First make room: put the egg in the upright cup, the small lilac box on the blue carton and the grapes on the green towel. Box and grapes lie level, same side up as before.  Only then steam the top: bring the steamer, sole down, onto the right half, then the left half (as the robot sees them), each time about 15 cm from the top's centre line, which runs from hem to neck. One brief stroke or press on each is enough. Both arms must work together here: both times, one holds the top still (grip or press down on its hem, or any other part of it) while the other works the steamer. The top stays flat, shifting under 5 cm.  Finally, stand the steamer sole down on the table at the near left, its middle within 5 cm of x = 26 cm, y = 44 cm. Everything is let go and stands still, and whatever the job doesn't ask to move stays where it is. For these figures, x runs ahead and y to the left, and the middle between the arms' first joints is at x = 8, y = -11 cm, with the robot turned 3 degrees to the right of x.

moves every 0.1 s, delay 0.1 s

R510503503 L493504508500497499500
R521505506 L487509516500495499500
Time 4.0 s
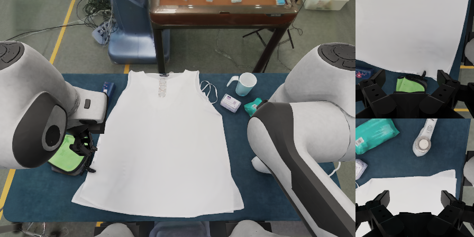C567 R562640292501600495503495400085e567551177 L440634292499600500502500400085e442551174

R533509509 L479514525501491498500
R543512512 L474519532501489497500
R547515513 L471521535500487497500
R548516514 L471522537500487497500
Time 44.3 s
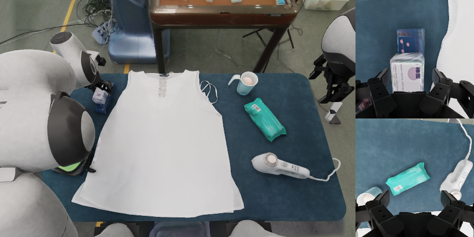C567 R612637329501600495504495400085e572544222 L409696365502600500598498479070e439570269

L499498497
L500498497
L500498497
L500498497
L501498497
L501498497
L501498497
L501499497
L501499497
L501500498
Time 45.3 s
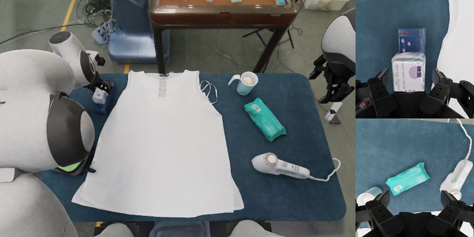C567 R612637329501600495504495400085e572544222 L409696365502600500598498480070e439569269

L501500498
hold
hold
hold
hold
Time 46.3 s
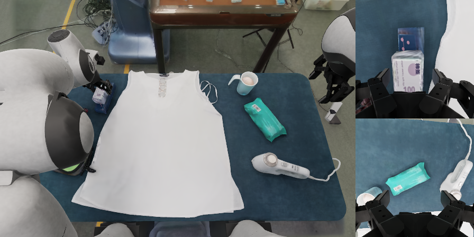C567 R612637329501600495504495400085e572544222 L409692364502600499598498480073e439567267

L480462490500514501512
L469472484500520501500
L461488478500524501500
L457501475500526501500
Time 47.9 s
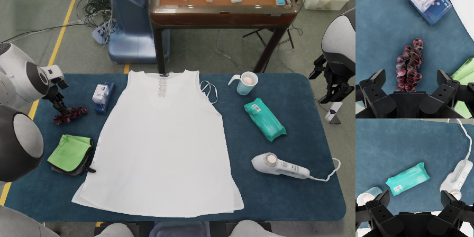C567 R612637329501600495504495400085e572544222 L374688342502600498554497416085e425561257

L486515503502505502500
L488516505502504502500
L489517505502503502500
L489516506502502501500
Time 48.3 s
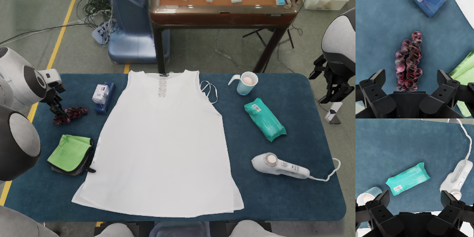C567 R612637329501600495504495400085e572544222 L372690341501600498552498415085e424562258

L489516506502502501500
L488515506502502501500
L490513507502502501500
L492511508
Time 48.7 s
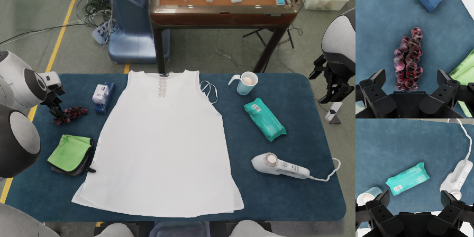C567 R612637329501600495504495400085e572544222 L370692340501600498551498414085e423562258

L494509509
L494508510502501501500
L495507508
L495505507
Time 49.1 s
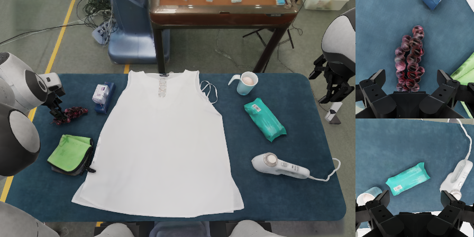C567 R612637329501600495504495400085e572544222 L369694341500600499551499414085e422564259

L496503505
L497500504
L499499502
hold
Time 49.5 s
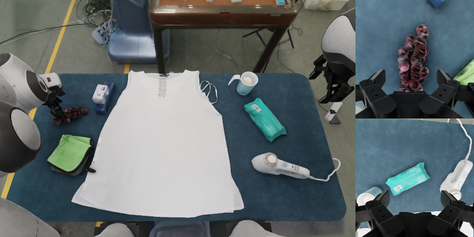C567 R612637329501600495504495400085e572544222 L368695342500600500551500414085e421564260

hold
L501499498
L501499498
L501499498
L501499498
L501499498
L501499498
L501499498
L501499498
L501499498
L501499498
L501499498
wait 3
L500506497
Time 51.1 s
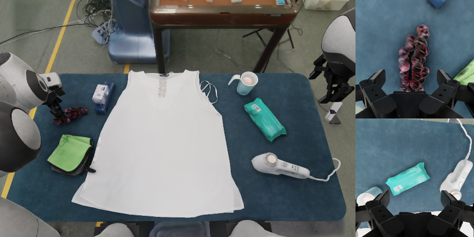C567 R612637329501600495504495400085e572544222 L368695342500600499550499414085e421565261

L499513495501498500500
L499523495
L498531496
L497531500
L497528503
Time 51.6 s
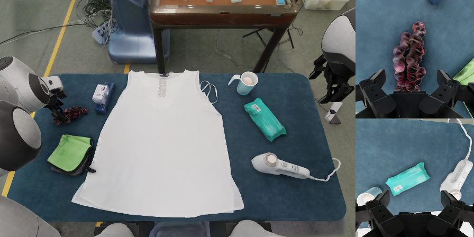C567 R612637329501600495504495400085e572544222 L368701339500600497551498414085e421566262

L498520506
L498513507503499500500
L498507508503498500500
L498505508503498500500
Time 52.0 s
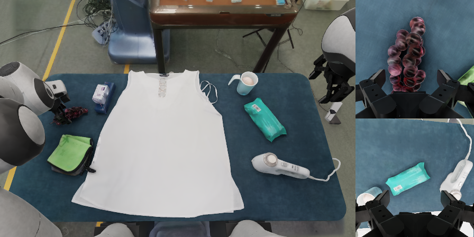C567 R612637329501600495504495400085e572544222 L368704338500600497551497414085e420568263

L498505509503498500460
L498505509503498500460
L498505508503499500460
L499505506502499500460
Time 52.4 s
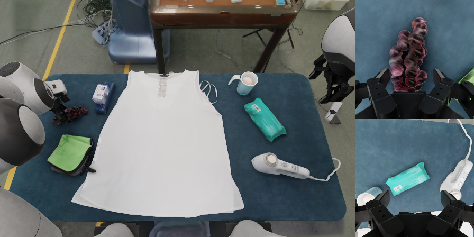C567 R612637329501600495504495400085e572544222 L368704340499600499552500414062e420568263

L500505502501500499460
L501505501500500499460
L501506501500500499460
L501506501500501500460
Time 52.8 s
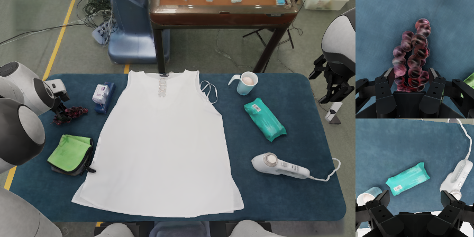C567 R612637329501600495504495400085e572544222 L368704340500600500552500415055e420568263

L501506501
L501506501
L501506501
L501506501
L501496501
L501486501
L501474501
L501463500
L502454497
L503448494
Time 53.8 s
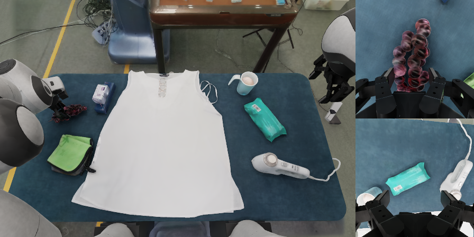C567 R612637329501600495504495400085e572544222 L367699343500600502552502415055e420566262

L502458491
L502471489
L502484488497500500490
L502492488496500500490
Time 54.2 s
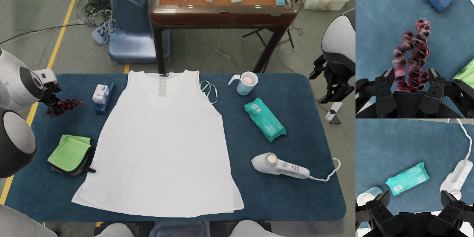C567 R612637329501600495504495400085e572544222 L367689343500600503552502415055e421562258

L502495488496500501490
L502495488496500501490
L502494490
L503494493
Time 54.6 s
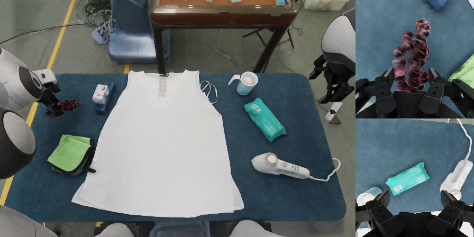C567 R612637329501600495504495400085e572544222 L367689341500600500552500415055e422562257

L502495495
L502496497
L501498498
hold
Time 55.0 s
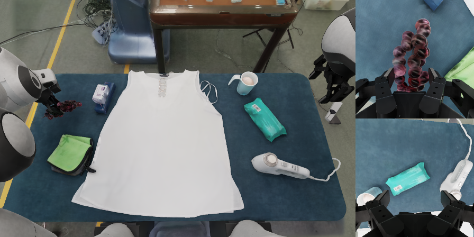C567 R612637329501600495504495400085e572544222 L368688340500600499552500415055e423561256

hold
L499502501
L499501502
L499501502
L499501502
L499501502
L499501502
L499501502
L499501502
L499501502
L499501502
L499501502
L499501502
L501501492
L504501481
L507501467
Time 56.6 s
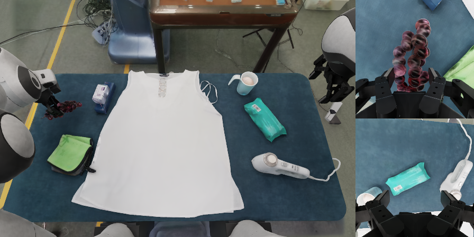C567 R612637329501600495504495400085e572544222 L368688339500600499552499415055e423560255

L510500455
L513496448
L516493444
L518492443
